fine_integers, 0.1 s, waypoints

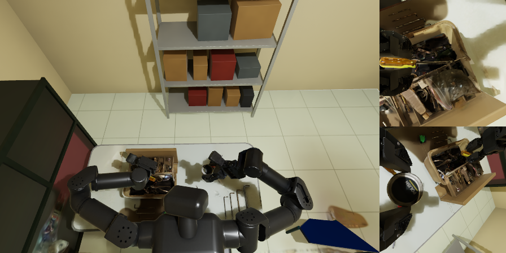R 357 -95 274, 32 56 -77, 87 -50 0, 68. L 355 259 182, 8 19 -98, 92 -39 0, 20. Camera -112 -24 1392, 57 2 -82, 0 -100 -2
35668,-9479,27424,-23081,-13359,-8362,6784,35498,25900,18197,-25120,-16647,-2610,1950

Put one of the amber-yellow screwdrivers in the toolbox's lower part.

35672,-9469,27448,-23039,-13322,-8528,5680,34768,27410,17400,-24660,-17343,-2517,0
